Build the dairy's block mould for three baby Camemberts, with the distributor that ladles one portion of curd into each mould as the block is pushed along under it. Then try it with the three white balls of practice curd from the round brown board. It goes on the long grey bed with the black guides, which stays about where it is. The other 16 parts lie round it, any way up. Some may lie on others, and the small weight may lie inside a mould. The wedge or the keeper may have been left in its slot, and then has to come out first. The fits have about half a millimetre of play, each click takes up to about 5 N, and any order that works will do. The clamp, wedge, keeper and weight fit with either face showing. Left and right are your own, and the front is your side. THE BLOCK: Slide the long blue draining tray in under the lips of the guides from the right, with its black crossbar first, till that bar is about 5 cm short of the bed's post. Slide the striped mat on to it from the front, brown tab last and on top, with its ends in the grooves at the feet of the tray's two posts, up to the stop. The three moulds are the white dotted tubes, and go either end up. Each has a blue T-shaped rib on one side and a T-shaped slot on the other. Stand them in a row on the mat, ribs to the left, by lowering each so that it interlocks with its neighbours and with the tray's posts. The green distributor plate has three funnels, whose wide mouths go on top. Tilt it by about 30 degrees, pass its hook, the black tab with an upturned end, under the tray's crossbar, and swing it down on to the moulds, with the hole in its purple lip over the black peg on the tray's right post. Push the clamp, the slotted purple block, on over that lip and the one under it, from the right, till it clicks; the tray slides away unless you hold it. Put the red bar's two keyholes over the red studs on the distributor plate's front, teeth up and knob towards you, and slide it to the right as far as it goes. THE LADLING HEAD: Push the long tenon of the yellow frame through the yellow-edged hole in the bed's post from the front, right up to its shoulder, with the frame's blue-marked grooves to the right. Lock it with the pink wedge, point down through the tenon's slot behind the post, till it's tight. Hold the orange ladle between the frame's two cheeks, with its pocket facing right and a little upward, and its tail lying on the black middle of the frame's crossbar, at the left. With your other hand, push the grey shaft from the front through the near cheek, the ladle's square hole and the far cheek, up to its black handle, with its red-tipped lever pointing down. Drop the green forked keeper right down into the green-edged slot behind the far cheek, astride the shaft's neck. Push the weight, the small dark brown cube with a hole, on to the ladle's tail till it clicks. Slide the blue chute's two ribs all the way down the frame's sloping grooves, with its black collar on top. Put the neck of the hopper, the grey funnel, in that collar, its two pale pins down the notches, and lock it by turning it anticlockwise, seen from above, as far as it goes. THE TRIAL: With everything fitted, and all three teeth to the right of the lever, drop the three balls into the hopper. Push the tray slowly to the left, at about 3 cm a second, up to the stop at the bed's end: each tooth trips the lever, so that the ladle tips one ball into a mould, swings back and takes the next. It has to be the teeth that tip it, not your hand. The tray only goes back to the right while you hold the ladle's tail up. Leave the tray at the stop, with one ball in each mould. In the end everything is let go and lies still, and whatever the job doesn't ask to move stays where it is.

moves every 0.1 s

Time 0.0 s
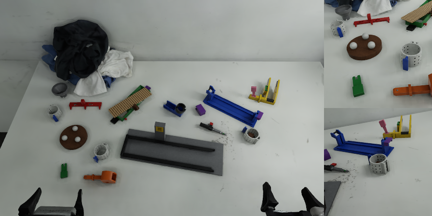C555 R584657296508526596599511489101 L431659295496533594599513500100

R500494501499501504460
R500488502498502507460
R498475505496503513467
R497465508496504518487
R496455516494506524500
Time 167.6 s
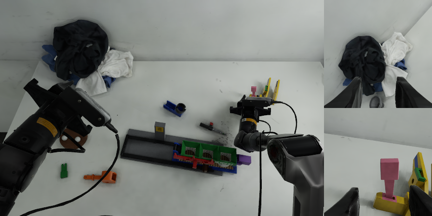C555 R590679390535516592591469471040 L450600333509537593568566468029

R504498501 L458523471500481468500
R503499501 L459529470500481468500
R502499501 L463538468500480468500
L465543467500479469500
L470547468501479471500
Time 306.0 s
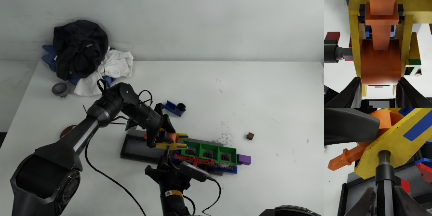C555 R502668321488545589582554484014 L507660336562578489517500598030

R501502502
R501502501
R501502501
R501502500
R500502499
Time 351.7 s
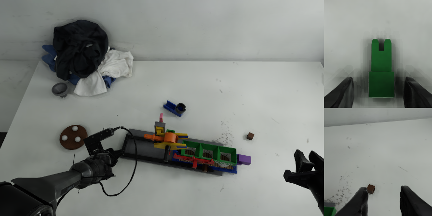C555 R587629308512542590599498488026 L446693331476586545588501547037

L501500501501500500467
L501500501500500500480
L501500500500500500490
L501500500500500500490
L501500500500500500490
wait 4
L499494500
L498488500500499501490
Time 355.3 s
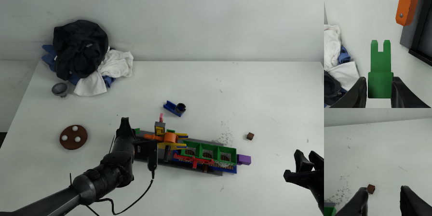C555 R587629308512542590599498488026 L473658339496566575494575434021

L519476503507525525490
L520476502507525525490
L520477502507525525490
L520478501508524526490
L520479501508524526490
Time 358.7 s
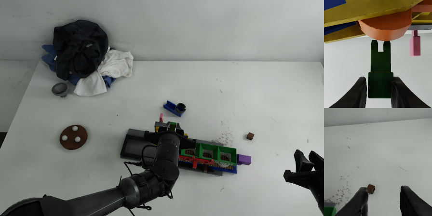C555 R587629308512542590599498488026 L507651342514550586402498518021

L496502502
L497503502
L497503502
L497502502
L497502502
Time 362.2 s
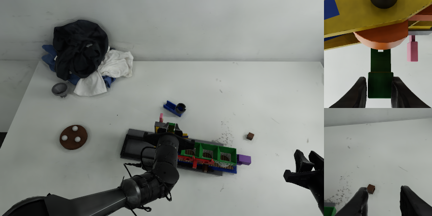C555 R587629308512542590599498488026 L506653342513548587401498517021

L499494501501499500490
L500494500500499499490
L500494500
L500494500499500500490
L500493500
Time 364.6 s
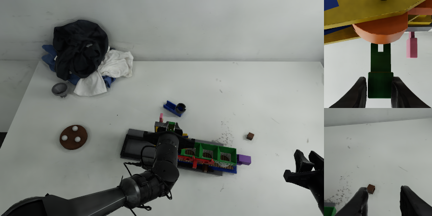C555 R587629308512542590599498488026 L506652342513548587401498516021

L500509499
L500511499
L500512500
L501513500
L501514500
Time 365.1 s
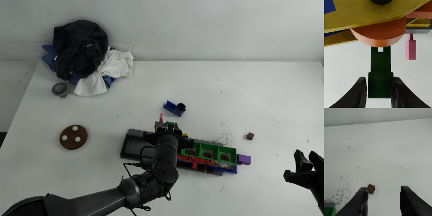C555 R587629308512542590599498488026 L506653343513547587401499516021

L501516499
L501516499
L501518499
L501519499
L500520498497501501490
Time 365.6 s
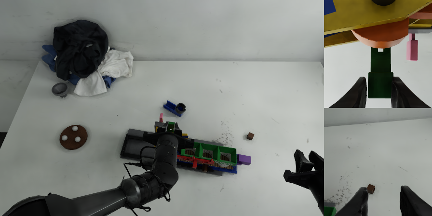C555 R587629308512542590599498488026 L506653343514546588401499516021

L500521498497501502490
L500522498497501502490
L500522497496501502490
L500500500500500500490
hold
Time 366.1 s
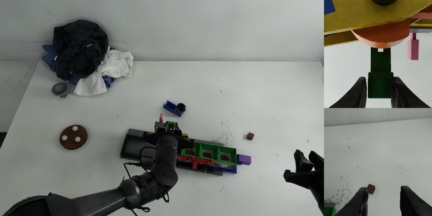C555 R587629308512542590599498488026 L506653343515544588401500516021

L500502500
L500503500
L500500499
L500498499
L501498498
L502499498498501501490
L502498497
L502499497497501502490
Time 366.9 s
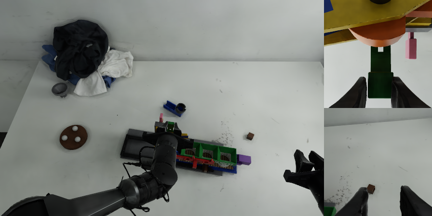C555 R587629308512542590599498488026 L506652343514545588401499516021

L503499496497501502490
L503499497496501502490
L503501497497501501490
L503503498
L503503499
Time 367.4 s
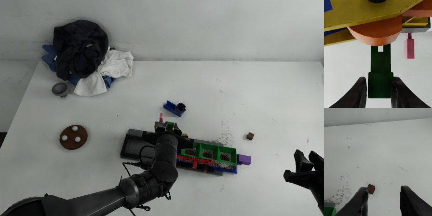C555 R587629308512542590599498488026 L505652342513548587401497516021

L503502499
L503502499
L503502498
L503502498
L502502499
L501502499
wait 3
L501501500
hold
hold
L502501500499500500490
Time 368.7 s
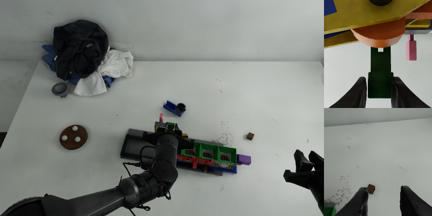C555 R587629308512542590599498488026 L506652342514549586401498517021

L502501499
L502501499
L501502500
L501503500
L501503500
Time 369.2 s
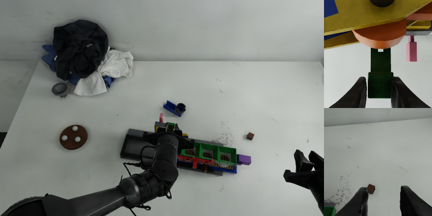C555 R587629308512542590599498488026 L506653342514550586401498517021

L501504500
L501503500
L500504500
L500503500
L500504500
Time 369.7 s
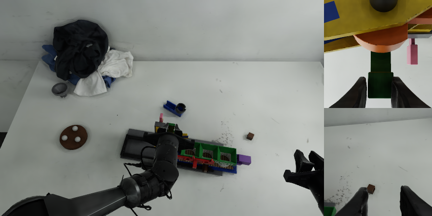C555 R587629308512542590599498488026 L506653342514550586401498517021

L500505500
L500506500
L499507500
L500500500
hold
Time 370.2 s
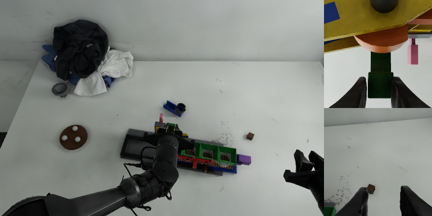C555 R587629308512542590599498488026 L506654342514549586401498517021

hold
hold
L499501500501499500490
L499500501
L499500501502499500490
L498500501503499500490
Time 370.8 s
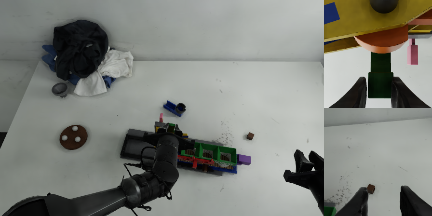C555 R587629308512542590599498488026 L506654342514549586401498517021

L498501501
L499502501
L500500500500500500490
hold
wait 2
L499499501
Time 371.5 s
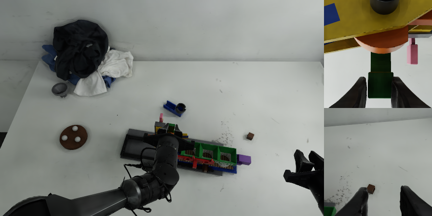C555 R587629308512542590599498488026 L506654342513548587401498516021

L499498501
L499498502
L499498502501500501490
L499499502
L500500502
L499501502
L499502502
L499503502
L500504502
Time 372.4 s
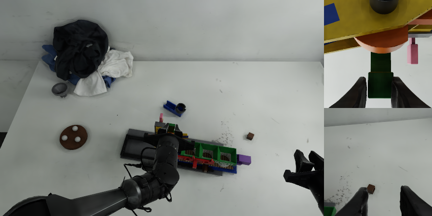C555 R587629308512542590599498488026 L506654342513548587401498517021

L500500500500500500490
hold
L499500500
hold
L499499500
L499497501501501500490
L499497501501502500490
L499497501
L500498500
L500500500
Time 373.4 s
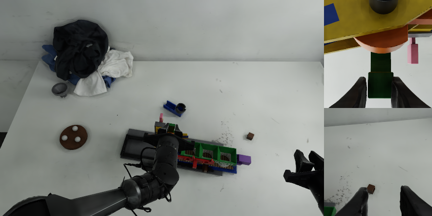C555 R587629308512542590599498488026 L506654342514548587402497517021

L501500500
L500501500
L500502500
L500500500500500500490
hold
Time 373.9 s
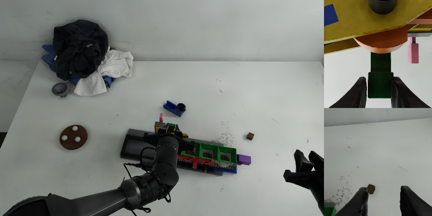C555 R587629308512542590599498488026 L506654342514547587402497518021

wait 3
L499500500500498500490
hold
L498499501500497499490
L498499501500497500490
L498499501500497500490
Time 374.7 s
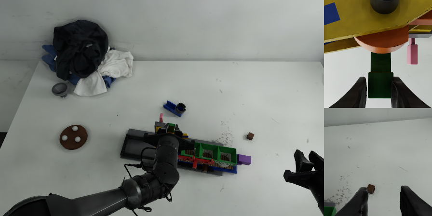C555 R587629308512542590599498488026 L506654342513548587401498516021

L498499501500497500490
L498499501501497500490
L498499501
L498500501
L498501501
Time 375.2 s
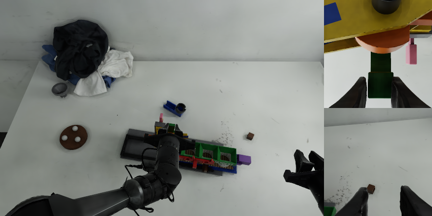C555 R587629308512542590599498488026 L506654342511548587401498514021

L499502501
L499503501
L500504500
L500506500
L500500500
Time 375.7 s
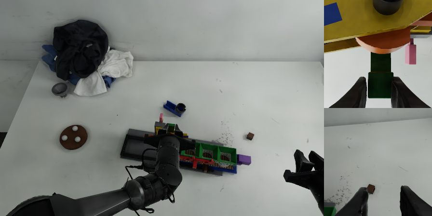C555 R587629308512542590599498488026 L506654342511547588401499513021

hold
hold
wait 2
L500499501500502500490
hold
L500499501500503500490
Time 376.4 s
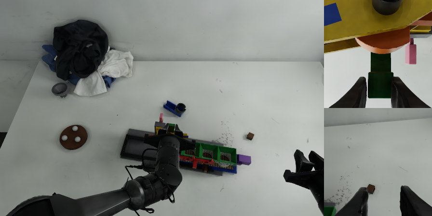C555 R587629308512542590599498488026 L506654342511547587401498513021

L500499501500503500490
L500499501499504500490
L500499501499504500490
L500500500500500500490
L500500500500500500490
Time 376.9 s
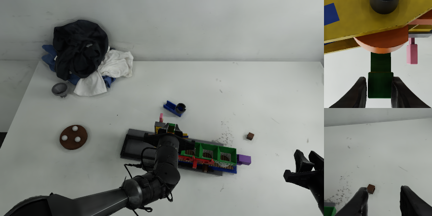C555 R587629308512542590599498488026 L506654342513548587401497516021

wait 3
L500500500500498500490
L499499500
L499499500500497500490
hold
L499499500501497500490
hold
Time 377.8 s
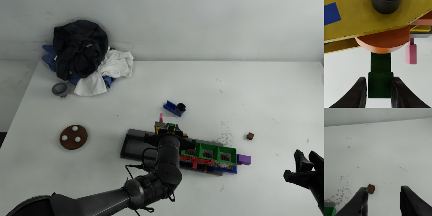C555 R587629308512542590599498488026 L506654342510548587401497513021

hold
hold
L500501500
L500501500
L500502500
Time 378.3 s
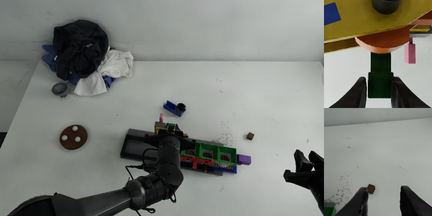C555 R587629308512542590599498488026 L506654342509547588401497512021

L501504500
L501505500
L501506500
L501507500
L501508500
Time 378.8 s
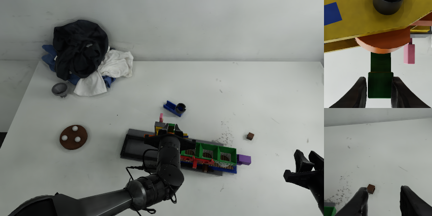C555 R587629308512542590599498488026 L506654342509547588401498511021

L500500500500500500490
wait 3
L500500500
L499499500500502500490
L499499500500503500490
L499499500500504500490
L499500500500505500490
L499500500500505500490
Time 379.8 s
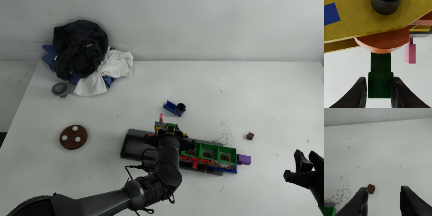C555 R587629308512542590599498488026 L506654342510547588401498513021

L499499500500504499490
hold
hold
hold
hold
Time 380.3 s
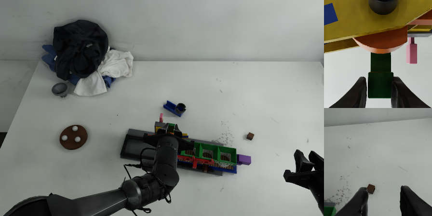C555 R587629308512542590599498488026 L506654342513547587401498516021

hold
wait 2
L500500499500498500490
L500501498500497500490
L500503498502497500490
L499504498503498500490
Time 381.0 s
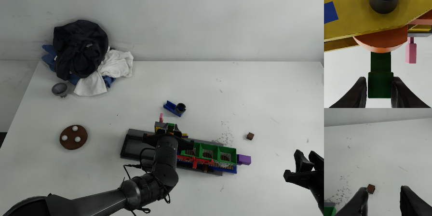C555 R587629308512542590599498488026 L506653342513546588401500515021

L499506498503499501490
L499508498502501502490
L499509499501502502490
L499511499499503502490
L500512499497503502490
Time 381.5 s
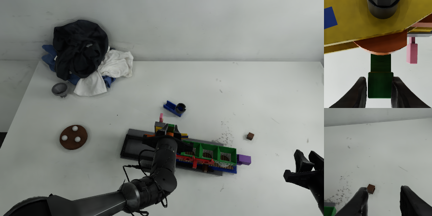C555 R587629308512542590599498488026 L506654342515543589401499517021

L500512500496502502490
L500511501496500502490
L500511501495499502490
L500511501495498502490
L500512501496497502490
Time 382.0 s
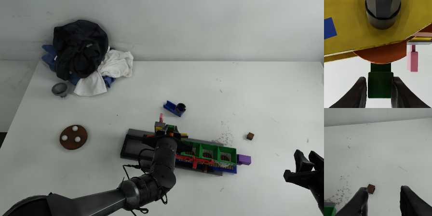C555 R587629308512542590599498488026 L506656342516547587402500518021

L500512500498497502490
L500512500499496501490
L499511499501496501490
L499510498502496501490
L498509498503497501490
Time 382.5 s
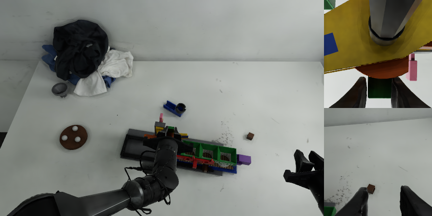C555 R587629308512542590599498488026 L506658342513547587401500515021

L498510498504499501490
L498512498503500501490
L497513498502501501490
L498513498
L499513498498502502490
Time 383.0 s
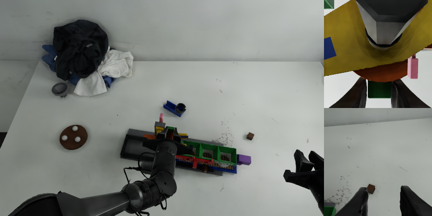C555 R587629308512542590599498488026 L506658342515542589402499517021

L499513499496502502490
L499514499495502502490
L499513500494501502490
L499512500493500503490
L499512500493498502490
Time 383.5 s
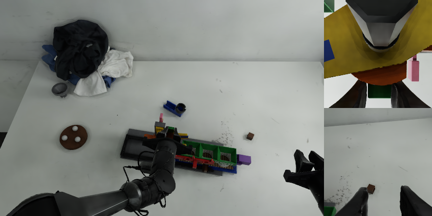C555 R587629308512542590599498488026 L506659342516545588402499519021

L500511500494497502490
L499512499496496501490
L499513499498496501490
L499513498500498502490
L499514498501500502490
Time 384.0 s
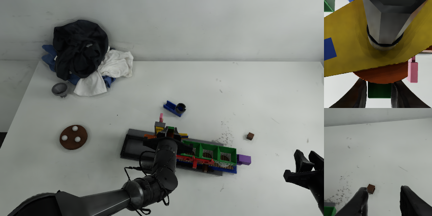C555 R587629308512542590599498488026 L506659342514546588401500516021

L499514498
L499514498
L498514498
L498514498498499501490
L499514498497499501490
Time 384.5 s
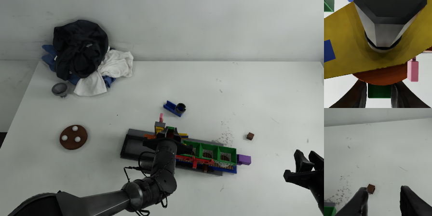C555 R587629308512542590599498488026 L506659342515544588402499518021

L499514498497499501490
L500500500500500500490
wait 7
L500499500
L500497500
L500498500
L500498500
L500498500501500499514
L500498500501500499513
L500498500500500500509
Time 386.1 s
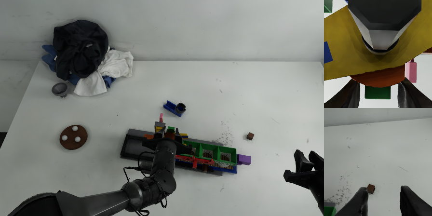C555 R587629308512542590599498488026 L505659342515544588401500517033

L501497500
L502497500
L502497500
L502497500
L502497500
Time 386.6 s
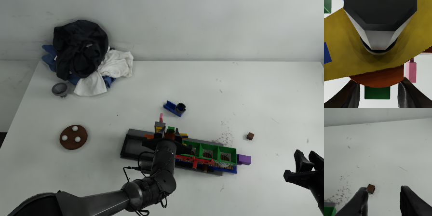C555 R587629308512542590599498488026 L505659342515544588402499517033

L501497500
L501498500
hold
hold
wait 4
R500495507498499498514 L499498492
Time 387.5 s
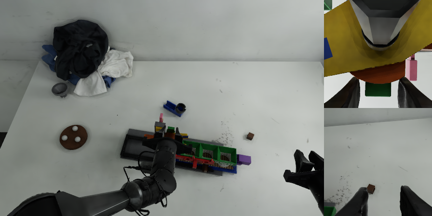C555 R587630308512542590599498488028 L506658342515544589401499517033

R501491513496497495514 L497496484500500501500
R501490522492493492508 L493489477499498499500
R500492526489490489500 L489484472499497498500
R499502533484486487500 L480473485499492489500
R499511538481483487500 L473464500499487481500
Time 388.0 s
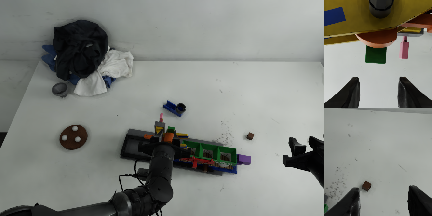C555 R588629318508555583599485500039 L503650335515543589401508513033

R500521541479479487500 L469458509499484475506
R499527541478477489500 L466455514498482471506
R498534539479474491500 L467454513499483469500
R497540538480473493500 L469454512499484468500
R497544536482471495500 L471456510499486468500
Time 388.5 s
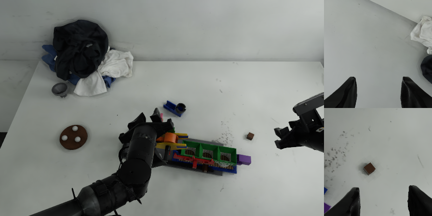C555 R588645335492579561590479538039 L489631341510539592411545490038

R496548535483470498500 L472456509500486467500
R496553531485468501500 L472458507500487467500
R495556529487467504500 L471459506500487467500
R494555524491469507500 L470462504500488466500
R493552521493471508500 L471463503500488466500
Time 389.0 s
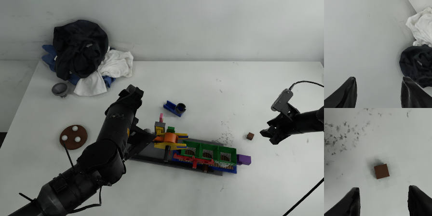C555 R588669348469588536566493575039 L476613344506534594443578475038

R493540515497478508500 L470466501501488466500
R492529510498483507500 L470467499501488466500
R492517507500490504500 L469471497501489465500
R492511507501494503500 L469472495501489465500
R493504505501497502500 L470477493501490465500
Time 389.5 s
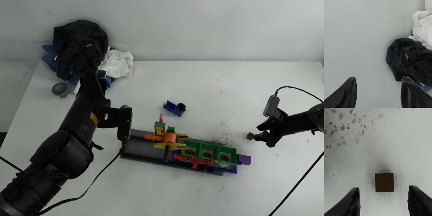C555 R586682351458587526552500585039 L462600343503531595488594470038

R494499504 L470480491501490465500
R495496504 L471485489501490465500
R496495504 L471488487502489465500
R496495504 L472495484501489465500
R496495504 L472502483500489465500
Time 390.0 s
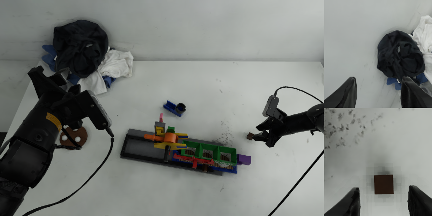C555 R586683352457587526552500585039 L448594337499528596536590474038

R497496503 L473510480500489465500
R498497501 L474515479499489465500
R499498500 L476522477499489465500
R499499499 L477527476499488466500
L480535475499487465500
